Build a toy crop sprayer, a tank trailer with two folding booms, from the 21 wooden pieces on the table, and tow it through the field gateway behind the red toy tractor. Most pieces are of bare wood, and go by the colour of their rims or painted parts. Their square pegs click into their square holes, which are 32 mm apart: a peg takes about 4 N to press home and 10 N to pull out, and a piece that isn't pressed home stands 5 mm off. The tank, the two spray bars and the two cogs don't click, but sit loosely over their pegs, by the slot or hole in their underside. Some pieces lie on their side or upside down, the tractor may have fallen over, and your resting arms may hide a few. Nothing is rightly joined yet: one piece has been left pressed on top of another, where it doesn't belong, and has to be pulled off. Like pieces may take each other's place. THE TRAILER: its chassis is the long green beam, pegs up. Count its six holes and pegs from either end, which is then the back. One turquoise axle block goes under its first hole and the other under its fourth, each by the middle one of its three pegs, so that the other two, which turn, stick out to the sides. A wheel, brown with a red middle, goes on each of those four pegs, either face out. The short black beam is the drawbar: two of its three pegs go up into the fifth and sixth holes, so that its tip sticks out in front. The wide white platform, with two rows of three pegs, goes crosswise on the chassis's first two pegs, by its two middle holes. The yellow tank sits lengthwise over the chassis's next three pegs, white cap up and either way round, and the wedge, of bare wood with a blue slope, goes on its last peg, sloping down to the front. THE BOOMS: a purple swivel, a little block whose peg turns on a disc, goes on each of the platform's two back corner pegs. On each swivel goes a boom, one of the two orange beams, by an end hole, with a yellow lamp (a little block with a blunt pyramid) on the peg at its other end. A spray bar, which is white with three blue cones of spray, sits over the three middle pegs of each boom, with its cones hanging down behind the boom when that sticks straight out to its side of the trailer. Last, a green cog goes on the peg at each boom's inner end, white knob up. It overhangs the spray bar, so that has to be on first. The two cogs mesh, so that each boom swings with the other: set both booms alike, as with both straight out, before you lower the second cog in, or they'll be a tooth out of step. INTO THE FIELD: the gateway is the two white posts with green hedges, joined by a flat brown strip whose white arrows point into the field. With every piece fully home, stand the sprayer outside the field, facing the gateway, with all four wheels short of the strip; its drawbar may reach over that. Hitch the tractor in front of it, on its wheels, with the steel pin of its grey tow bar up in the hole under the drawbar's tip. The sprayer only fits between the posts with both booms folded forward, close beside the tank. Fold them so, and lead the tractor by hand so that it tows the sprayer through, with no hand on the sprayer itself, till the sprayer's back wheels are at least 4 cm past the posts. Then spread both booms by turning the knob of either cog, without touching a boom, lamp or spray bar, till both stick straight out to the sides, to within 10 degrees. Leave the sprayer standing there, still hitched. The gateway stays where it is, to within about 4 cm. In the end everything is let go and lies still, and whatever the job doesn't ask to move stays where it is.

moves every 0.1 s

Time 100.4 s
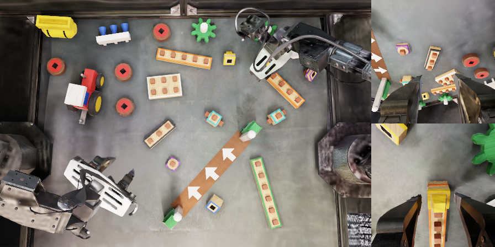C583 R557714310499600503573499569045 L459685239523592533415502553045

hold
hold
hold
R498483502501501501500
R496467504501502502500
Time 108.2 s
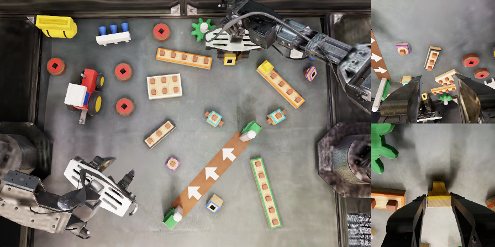C583 R531717315500599490600499495030 L459685239523592533415502553045

R501500499500499500470
R501500499500499500470
hold
hold
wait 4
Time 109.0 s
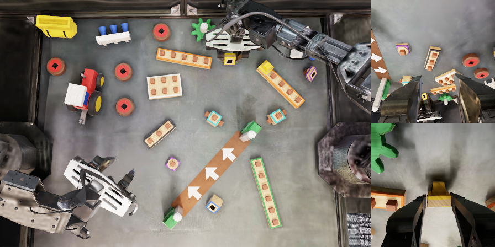C583 R531717315500599490600499496030 L459685239523592533415502553045

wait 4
R498485500501499500490 L498500502498495500506
R497471500502498500490 L496500504496491500506
R493461503504498501490 L494501505496489499500
R487459503510494500490 L493500506495485499500
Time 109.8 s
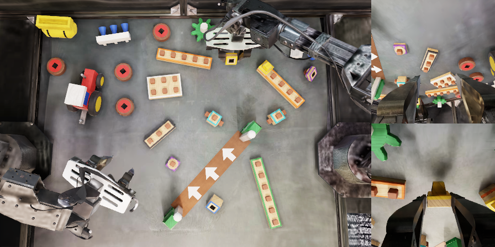C583 R531710314503600491600497499030 L458685240520593531411504545051

R483462502515490498490 L489501507493481499500
R478470500518487497490 L488501507492479499500
R475475498518486497490 L487502506493479499500
R474478499519486498490 L487504506493479499500
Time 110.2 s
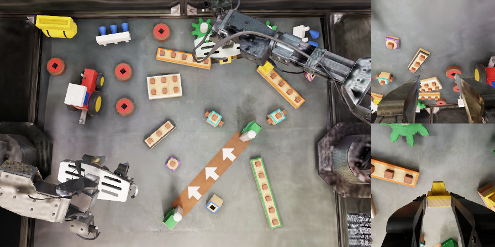C583 R526704313508599506599491513030 L456685241516595528403509524051

R474479501519486498490 L487506506493478500500
R471478500519486500490 L488507506493478501500
R470477498519486501490 L487507506494478501500
R469477497519486501490 L487508505494478501500
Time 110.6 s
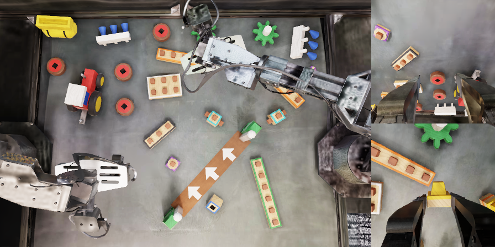C583 R518701311509595530593481531030 L453686242508597523401510493051

R467474495519486502490 L488507504494479501500
R466472493519486503490 L488507504494479501500
R464471491518485504490 L489505504494478501500
R463470489518485505490 L488505503494478501500
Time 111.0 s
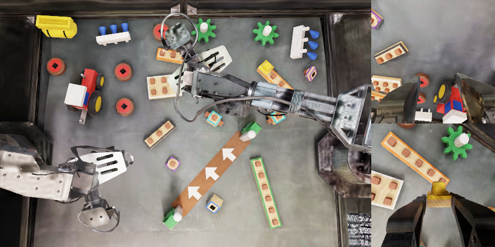C583 R509697308503588547587474543030 L451687243503598518405509470051

R463468488518485505490 L487505502494478501500
R463468485517485506490 L488505501494478502500
R462467483516485506490 L490505501494479502500
R472472488512490506490 L492504501496486502500
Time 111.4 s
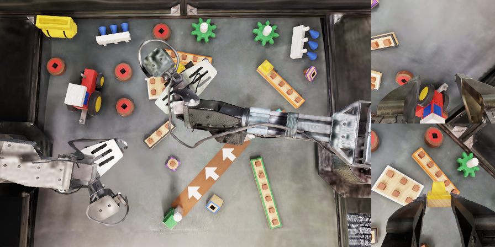C583 R497690302489577563576466555030 L448688244498599511417505444051

R474472488511491507490 L492504501496485502500
R475473488510491506490 L492504500496483501500
R479475490508493506490 L493504500497487501500
R485480494505496506490 L492503500496485502500
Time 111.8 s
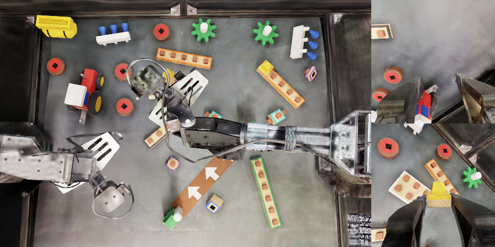C583 R491686297480571568571463560030 L447689245495600507428501431051

R491484500503499505490 L491503499495481502500
R494485503502500505490 L490504500495478503500
R496486504501501504490 L491504499495478503500
R496487505501501504490 L491503498495478503500
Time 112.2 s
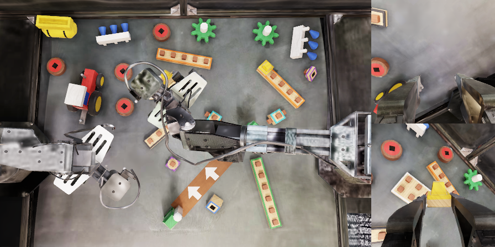C583 R490686297479570568571463560030 L445689245492600501445496417051

R497488505501502504490 L491503498494478503500
R496486504501501504490 L491503497494478503500
R495486504501501504490 L492502498495478503500
R496486504501501504490 L492501498495478504500
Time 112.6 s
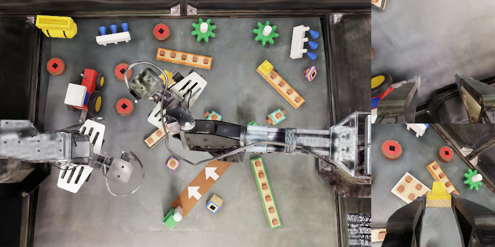C583 R490686297479570568571463560030 L443689245490599492472489405051

R496487504501501504490 L493501496495478504500
R496486504501501504490 L494501496495478504500
R496486504501501504490 L494501496494479504500
R496487504501501504490 L493501496494479505500
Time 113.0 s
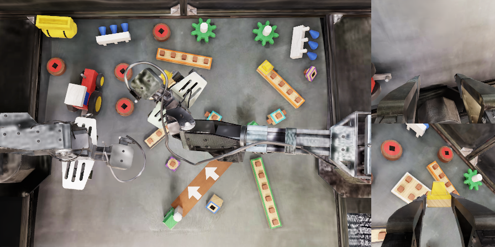C583 R490686297479570568571463560030 L442690245488598484495484401051

R496488504501501504490 L495500496495478505500
R496487504501501504490 L495500496495478505500
R496486504501501504490 L495500495494479505500
R496486504501501504490 L495500496494479505500
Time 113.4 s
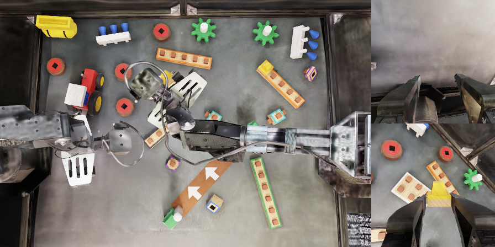C583 R490686297479570568571463560030 L440689245489596474525478406051

R496487504501501504490 L496499496494478506500
R496486505501501504490 L496499496495479506500
R496488503501501504490 L497499495494479506500
R496486504501501504490 L497499495494479506500
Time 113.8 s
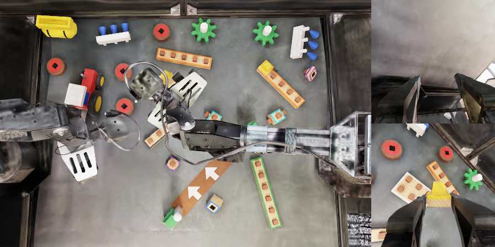C583 R490686297479570568571463560030 L440689244490594466550475417051

R496488504501501504490 L498498496494479506500
R496486504501501504490 L498499497496486504500
R496486505501501504490 L498501498498494503500
R496485506502501505490 L498501499
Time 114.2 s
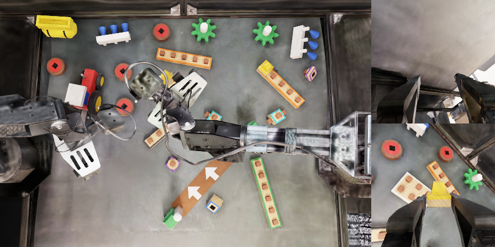C583 R490686297479570568571463560030 L439688244492592462563475426051

R496486505502501504490 L498502499
R496487504501501504490
R497488504501501504490
R497487503501501504490 L499502499
R497488504501501504490 L498502499
R496488503501501504490 L498502499
R497488504501501504490
R496487503501501504490
R496486504501501504490
R497487503501502504490
R497487504501502504490
